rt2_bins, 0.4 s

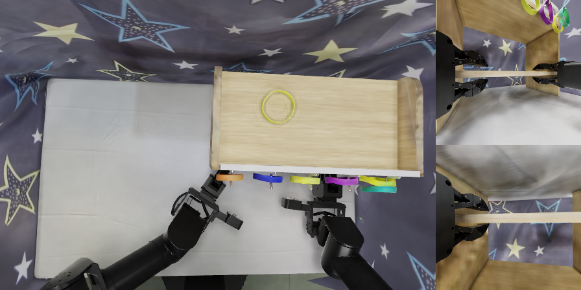R 344 -355 97, 100 -5 0, 0 0 100, 38. L 329 -96 101, 82 -57 0, 0 0 -100, 37. Camera 292 -1 852, 6 -4 -100, 0 -100 4

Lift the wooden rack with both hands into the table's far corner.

0 128 129 128 129 128 129 125 128 128 128 127 128 128 123
